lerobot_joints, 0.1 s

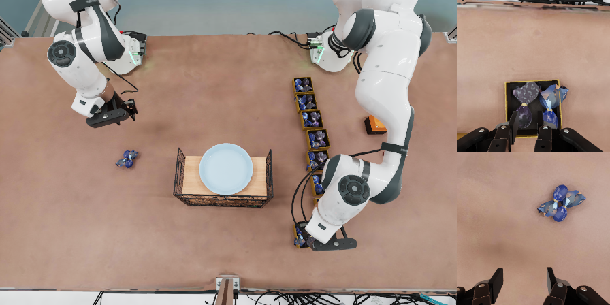R joints 21 -10 -2 -151 1 141 0, 396 -386 152, 0 0 -100, 32 -95 0, 57. L joints -14 59 -5 -62 13 133 -26, 805 310 68, 24 0 -97, 5 -100 1, 27. Camera 825 29 934, -35 -2 -94, 0 100 -2
{"right_j1.pos": 20.7, "right_j2.pos": -10.1, "right_j3.pos": -1.7, "right_j4.pos": -150.8, "right_j5.pos": 0.6, "right_j6.pos": 141.0, "right_j7.pos": 0.3, "right_grip.pos": 64, "left_j1.pos": -13.8, "left_j2.pos": 58.7, "left_j3.pos": -5.4, "left_j4.pos": -62.2, "left_j5.pos": 12.6, "left_j6.pos": 133.3, "left_j7.pos": -26.2, "left_grip.pos": 31}

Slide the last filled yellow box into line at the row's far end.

{"right_j1.pos": 20.7, "right_j2.pos": -10.1, "right_j3.pos": -1.7, "right_j4.pos": -150.8, "right_j5.pos": 0.6, "right_j6.pos": 141.0, "right_j7.pos": 0.3, "right_grip.pos": 64, "left_j1.pos": -13.7, "left_j2.pos": 57.8, "left_j3.pos": -5.1, "left_j4.pos": -63.6, "left_j5.pos": 12.8, "left_j6.pos": 133.9, "left_j7.pos": -26.9, "left_grip.pos": 31}
